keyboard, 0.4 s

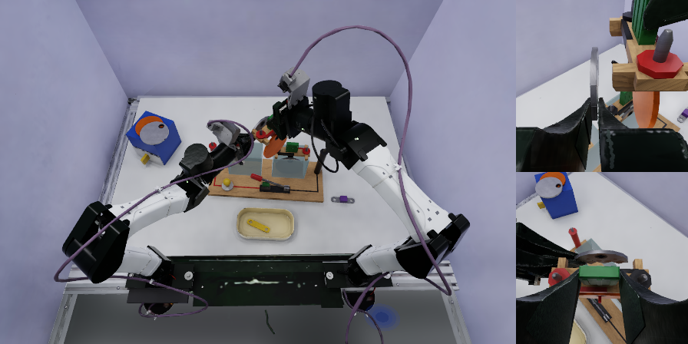R 48 573 500, -67 32 67, 71 0 71, 40. L -14 659 507, 69 -14 71, 72 2 -69, 6. Camera 942, 0 86 50, 100 0 0

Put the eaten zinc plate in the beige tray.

R> x14 L> a7 w7 x6
